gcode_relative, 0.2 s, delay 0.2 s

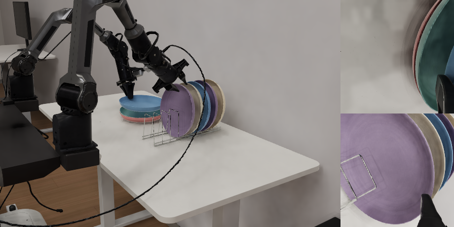R 424 -142 214, 76 28 -58, 64 -37 67, 29. L 441 288 79, 5 -32 -95, 11 -94 32, 3. Camera -292 -1201 498, 51 81 -29, 84 -54 0

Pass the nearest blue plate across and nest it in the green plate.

T1 G91 G1 X13.4 Y4.5 Z-8.6 A0.0 B0.0 C0.0 S29.9
T2 G91 G1 X-0.5 Y0.2 Z2.2 A-0.1 B0.3 C0.1 S39.7
